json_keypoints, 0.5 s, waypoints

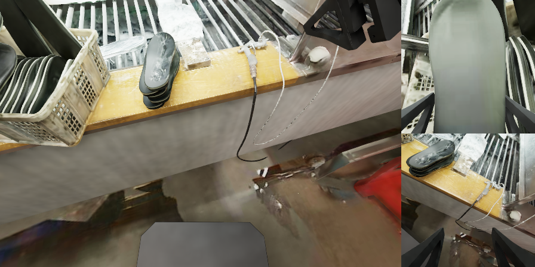R 491 -157 361, 71 25 -66, 58 -74 35, 62. L 604 609 221, 68 31 -66, 0 -91 -42, 87. Base. Camera 217 23 483, 52 -1 -85, 0 -100 1
{"right": {"points": [406.3, -186.6, 440.8, 467.3, -126.6, 347.2, 515.1, -187.3, 375.6]}, "left": {"points": [521.7, 571.8, 300.5, 603.4, 560.0, 198.2, 603.7, 657.1, 243.4]}, "base": [0.0, 0.0, 0.000]}

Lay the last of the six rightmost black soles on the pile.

{"right": {"points": [406.5, -186.5, 440.7, 467.6, -126.5, 347.1, 515.3, -187.2, 375.5]}, "left": {"points": [522.4, 570.3, 310.2, 604.1, 570.9, 213.6, 604.4, 643.2, 247.3]}}
